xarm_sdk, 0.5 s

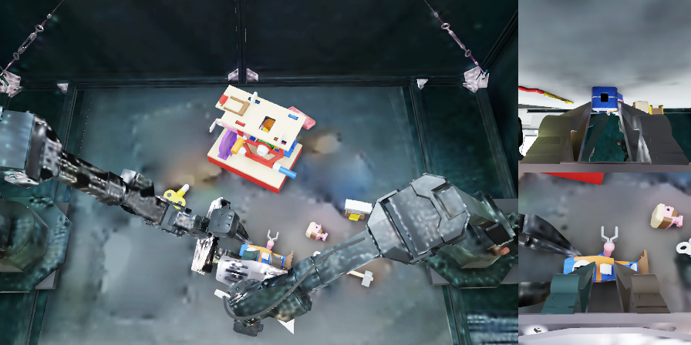R -37 -42 38, 62 -17 -77, -25 -97 1, 22. L -21 -4 28, -21 -82 -54, 97 -24 -1, 30. Camera -313 -21 961, 45 -1 -89, -1 -100 1
right.set_servo_cartesian([-37.3, -41.9, 38.1, 179.4, -39.9, -14.2])
right.set_gripper_position(343)
left.set_servo_cartesian([-21.4, -3.7, 28.0, -179.2, 57.5, 76.6])
left.set_gripper_position(467)

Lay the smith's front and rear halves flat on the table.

right.set_servo_cartesian([-38.9, -49.8, 41.5, 179.6, -39.8, -14.4])
right.set_gripper_position(345)
left.set_servo_cartesian([-21.4, -3.9, 28.0, -179.2, 57.6, 76.6])
left.set_gripper_position(0)
